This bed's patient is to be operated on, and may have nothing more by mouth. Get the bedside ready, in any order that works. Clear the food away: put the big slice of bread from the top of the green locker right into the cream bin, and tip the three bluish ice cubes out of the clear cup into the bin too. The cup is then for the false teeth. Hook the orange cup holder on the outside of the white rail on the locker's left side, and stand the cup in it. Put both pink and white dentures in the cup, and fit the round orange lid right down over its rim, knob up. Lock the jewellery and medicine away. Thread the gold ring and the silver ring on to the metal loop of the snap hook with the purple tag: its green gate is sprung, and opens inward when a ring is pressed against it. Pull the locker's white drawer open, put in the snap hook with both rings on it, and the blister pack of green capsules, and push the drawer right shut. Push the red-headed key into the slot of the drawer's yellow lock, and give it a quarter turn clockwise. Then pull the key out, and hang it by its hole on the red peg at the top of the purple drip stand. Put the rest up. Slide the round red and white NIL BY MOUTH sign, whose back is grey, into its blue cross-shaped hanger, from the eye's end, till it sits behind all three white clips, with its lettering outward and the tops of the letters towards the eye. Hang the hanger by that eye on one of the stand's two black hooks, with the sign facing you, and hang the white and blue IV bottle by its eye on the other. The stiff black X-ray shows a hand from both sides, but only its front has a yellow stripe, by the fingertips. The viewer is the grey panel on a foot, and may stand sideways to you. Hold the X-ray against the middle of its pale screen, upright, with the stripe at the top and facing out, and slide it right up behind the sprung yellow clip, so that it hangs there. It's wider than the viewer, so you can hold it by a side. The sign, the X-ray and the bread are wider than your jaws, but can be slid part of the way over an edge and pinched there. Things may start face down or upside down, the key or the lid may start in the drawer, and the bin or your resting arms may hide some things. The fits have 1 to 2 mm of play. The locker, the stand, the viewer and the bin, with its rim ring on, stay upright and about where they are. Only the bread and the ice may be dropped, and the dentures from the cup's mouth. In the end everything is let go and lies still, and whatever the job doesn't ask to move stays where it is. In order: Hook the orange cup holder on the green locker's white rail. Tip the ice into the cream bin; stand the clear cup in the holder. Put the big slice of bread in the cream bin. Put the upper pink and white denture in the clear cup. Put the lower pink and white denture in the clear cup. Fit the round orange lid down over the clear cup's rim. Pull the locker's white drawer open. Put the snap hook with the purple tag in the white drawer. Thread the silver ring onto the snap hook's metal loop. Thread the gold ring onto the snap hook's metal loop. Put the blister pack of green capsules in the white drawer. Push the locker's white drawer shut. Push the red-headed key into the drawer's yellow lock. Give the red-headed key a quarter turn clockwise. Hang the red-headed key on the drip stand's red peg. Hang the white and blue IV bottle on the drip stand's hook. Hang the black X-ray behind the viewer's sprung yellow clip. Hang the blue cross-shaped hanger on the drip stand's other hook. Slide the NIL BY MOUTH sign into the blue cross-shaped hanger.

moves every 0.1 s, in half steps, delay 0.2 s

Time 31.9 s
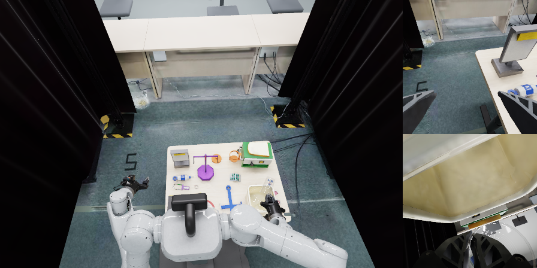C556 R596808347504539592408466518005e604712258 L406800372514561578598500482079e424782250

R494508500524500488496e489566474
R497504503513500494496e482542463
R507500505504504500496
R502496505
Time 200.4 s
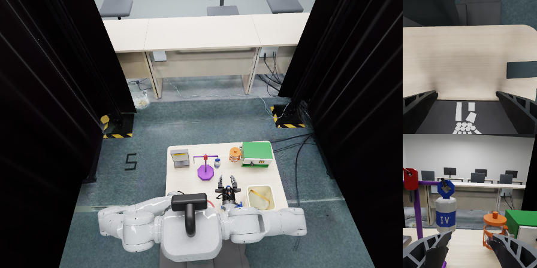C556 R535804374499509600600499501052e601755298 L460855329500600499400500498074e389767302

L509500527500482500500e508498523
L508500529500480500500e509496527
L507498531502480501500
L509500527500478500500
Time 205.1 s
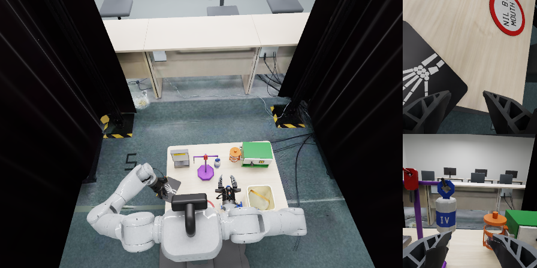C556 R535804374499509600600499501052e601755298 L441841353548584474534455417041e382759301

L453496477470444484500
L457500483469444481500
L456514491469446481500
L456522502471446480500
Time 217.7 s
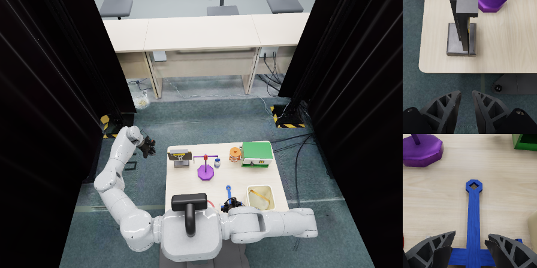C556 R543845345495577564600501507042e606744295 L420809414536593503504502400014e392736334

R503500503 L498508495
R503500503 L498510495
R503500503 L497508497
R504500501 L497506497
L499504497
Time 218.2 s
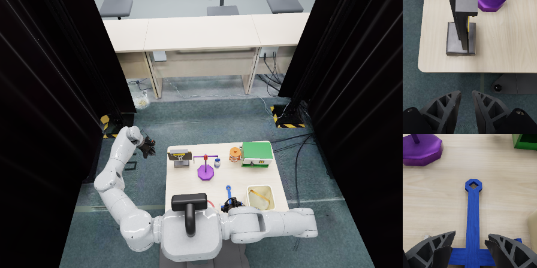C556 R544845346496577564600500507042e606744295 L420809414536593503505501400014e392736334

L499504497
L499504497
L499504497
L499504497
L499504497
L501504498
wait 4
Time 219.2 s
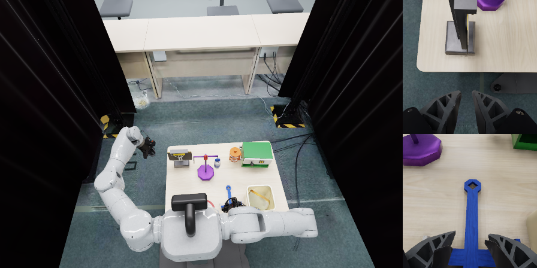C556 R544845346496577564600500507042e606745295 L420810414536593502504501400014e392736334

R499520519
R499538536
R496538542
R497532535
R496518520
R497504507
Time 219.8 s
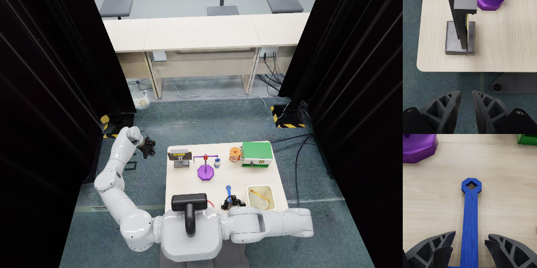C556 R544853352496577564600500507042e604749296 L420810414536593502504501400014e392736334

R496500500
hold
hold
hold
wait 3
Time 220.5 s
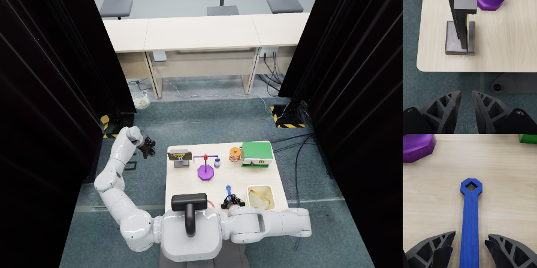C556 R544853353496577564600500507042e603750297 L420810414536593502504501400014e392736334

hold
R499500502500500500460
R499500502500500500460
R500500500500500500473
R502500501500500500481
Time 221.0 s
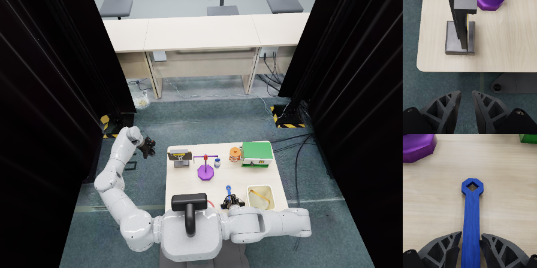C556 R543853353496577564600500507020e603750297 L420810414536593502504501400014e392736334

R502500501500500500481
R502500501500500500481
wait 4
R500474500 L515496484490494492532
R498448499 L529492471482490486532
R477436499494492509490 L551484452469482475519
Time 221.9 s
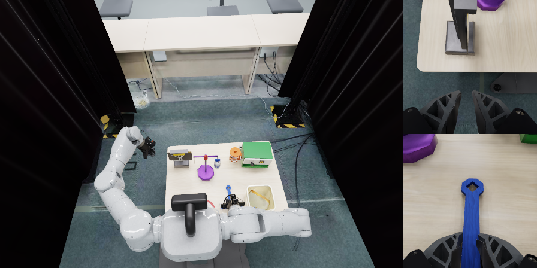C556 R544852353496577564600500507020e604748297 L421810412538593500506498400026e392737334

R459438495487484516490 L571478436458474466500
R441428496483478532490 L575478431454472465500
R426420497479474543490 L576478429454472465500e486512481
R431416501478476549490 L574478426452470464500e477512471
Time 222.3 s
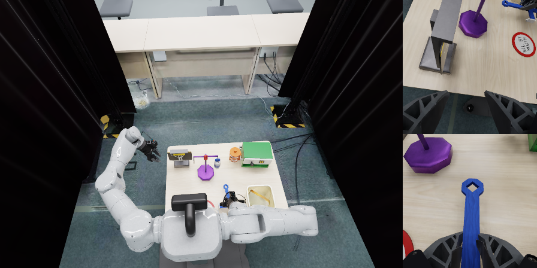C556 R537841351483581556598511514020e607740297 L433806402555582486517472406045e392739333

R436414505479480554490 L570484422451472466500
R446418507480484557490 L572484421452472464500
R450420508480486557490 L574480422452472464500
R451424504478486556490 L574478422452472464500
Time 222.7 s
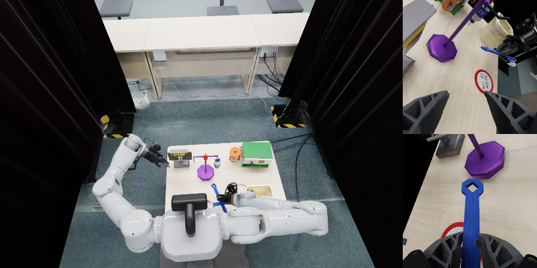C556 R521824349443574535582552524020e610726296 L449801387579556476524436427045e388743327

R448424505480486557490 L576478422453472462500
R445426504479486558490 L575480420453474462500e476530430
R443426503478486560490 L575480420452474464500e479522429
R449434504479488552490 L564486426458478470500
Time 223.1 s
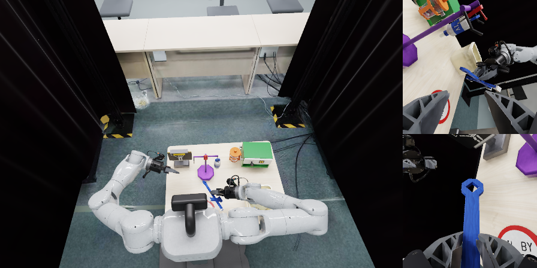C556 R508805348410541514544588518020e609728298 L467795371597519483512408464045e383752312

R454442501482488546490 L557486432464482473500
R465458501489492534490e484554507 L539488455476486480500
R476474501492496520490e487542499 L525494469484492487500
R488490497494498510490 L509494488491496494500
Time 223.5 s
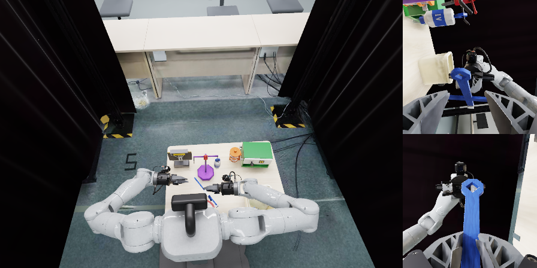C556 R499792349401510503510599509020e607738301 L479792358600497495496401490045e380756302

R494498498 L501496496e496492500
R499502497 L497496501
hold
L497496501
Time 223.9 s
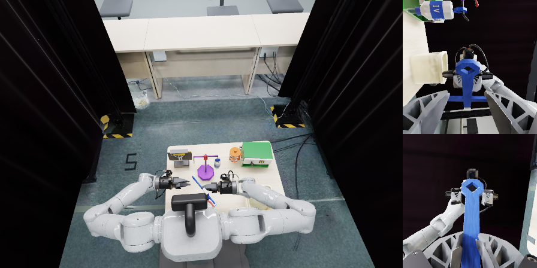C556 R497791349400506502506600507020e606742301 L481792357600495497494400494045e380756300

L499496502
hold
hold
hold
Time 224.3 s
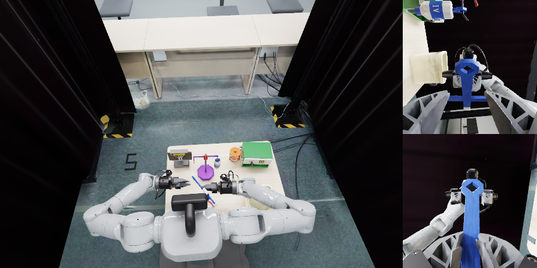C556 R497791349400506502506600506020e606743301 L481791357600494497494400493045e380756300

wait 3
L520500499
L539500498
L547496495
L545496494
L538496496
L534496496
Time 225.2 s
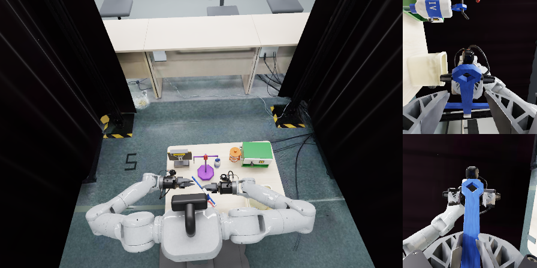C556 R497791349400506502506600506020e606743301 L489791357600495498495400493045e381758302

L518498498
L508500497
L501500498
hold
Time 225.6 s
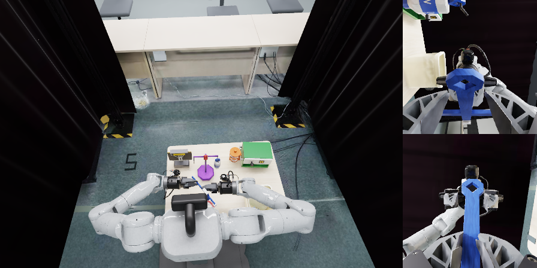C556 R497791349400506502506600506020e606743301 L493791357600494497494400493045e383760303

L501502498500500500460
L501502498498500499460
L501502498498500499469
L500500500500500500481
